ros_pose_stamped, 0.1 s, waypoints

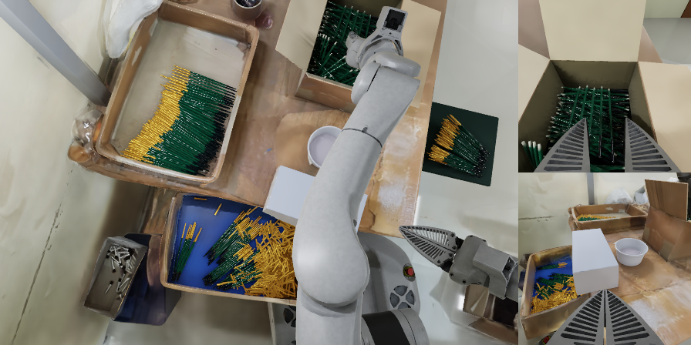R 322 -6 115, 51 64 -57, 78 -63 0, 0. L 781 19 133, 61 -24 -76, -37 -93 0, 54. Camera 376 375 932, 14 -8 -99, -12 -99 6
right_pose: {position: {x: 0.3221, y: -0.0056, z: 0.1146}, orientation: {x: -0.799, y: -0.384, z: -0.417, w: 0.200}}
right_gripper: {position: 0.0000}
left_pose: {position: {x: 0.7805, y: 0.0192, z: 0.1328}, orientation: {x: 0.920, y: -0.177, z: 0.342, w: 0.066}}
left_gripper: {position: 0.0545}

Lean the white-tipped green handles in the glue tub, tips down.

right_pose: {position: {x: 0.3225, y: -0.0057, z: 0.1156}, orientation: {x: -0.800, y: -0.384, z: -0.416, w: 0.199}}
left_pose: {position: {x: 0.7806, y: 0.0187, z: 0.1282}, orientation: {x: 0.920, y: -0.178, z: 0.342, w: 0.064}}
left_gripper: {position: 0.0556}
